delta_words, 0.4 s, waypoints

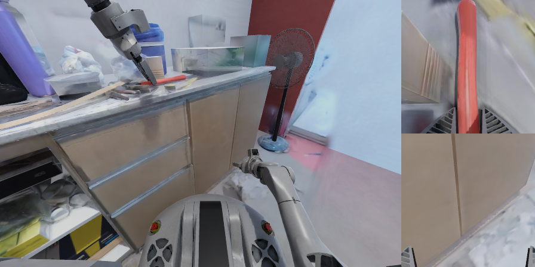R 258 641 621, 0 64 77, 100 1 -1, 119. L -204 120 589, 23 88 43, 68 17 -72, 24. Base. Camera 1034, -1 55 84, 100 2 0

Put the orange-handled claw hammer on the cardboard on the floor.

R right 0 L right 8 up 1 away 8 cw 2 close 24 B500500500
